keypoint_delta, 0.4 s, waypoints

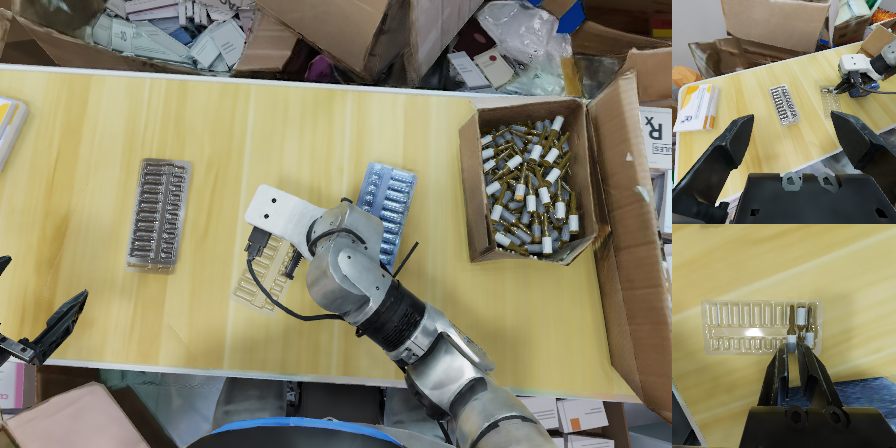R -47 724 142, -36 92 16, 41 0 91, 9. L -281 545 65, 35 58 73, 91 -4 -41, 81. Camera 753, 0 98 22, 100 0 0

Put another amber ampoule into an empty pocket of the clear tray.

R498505499494499485506499512 L501500500503500497495499501
